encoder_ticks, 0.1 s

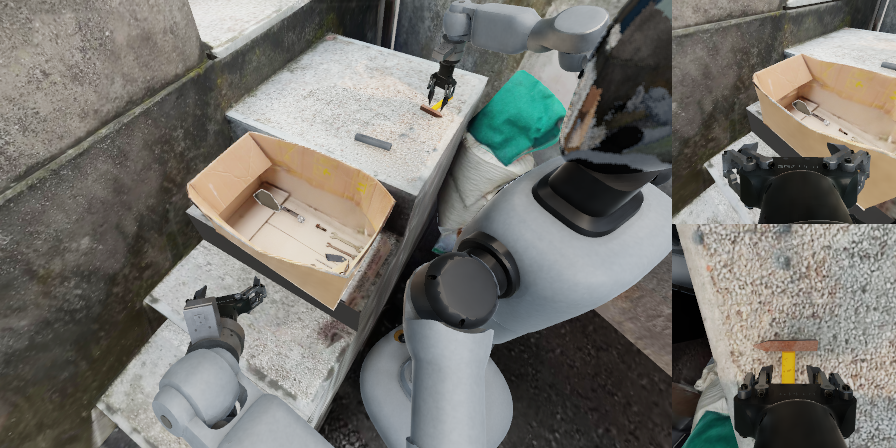R joints -143 -53 83 45 25 12 -78, 618 -428 250, 1 1 -100, 98 22 1, 49. L joints 142 -53 -114 -120 -52 34 51, 303 482 359, 77 -27 -57, -34 -94 -3, 102. Camera -69 449 988, 49 -30 -82, -54 -84 -1
419,1442,2998,2563,2334,2183,1163,49,3663,1446,748,678,1455,2439,2628,102

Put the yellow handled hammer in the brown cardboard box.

428,1436,2965,2570,2349,2188,1176,31,3663,1446,748,678,1455,2439,2628,102
